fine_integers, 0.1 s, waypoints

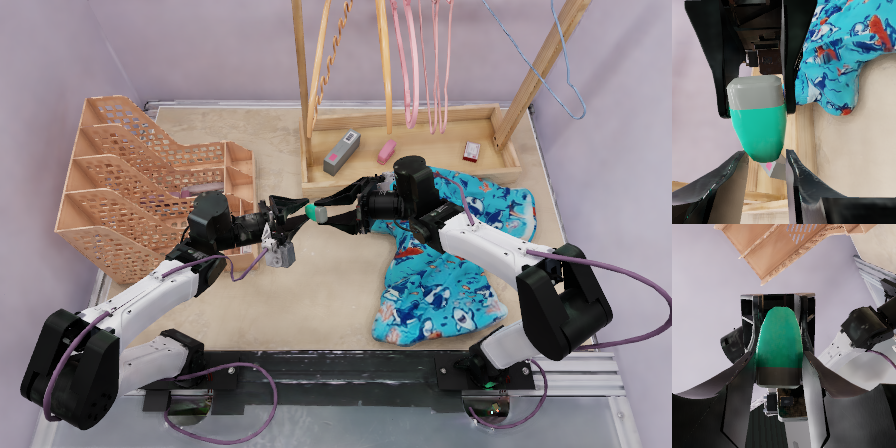R 263 26 231, 21 93 -31, -60 -13 -79, 33. L 271 65 218, 29 -95 -11, -58 -9 -81, 27. Camera -159 6 953, 48 0 -88, 0 -100 0
26295,2598,23058,-17458,7442,2502,3321,27080,6522,21833,9680,-19605,19373,2713

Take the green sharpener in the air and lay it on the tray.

26215,2578,23156,-17394,7274,2559,2294,27080,6522,22233,9524,-19658,19502,4424
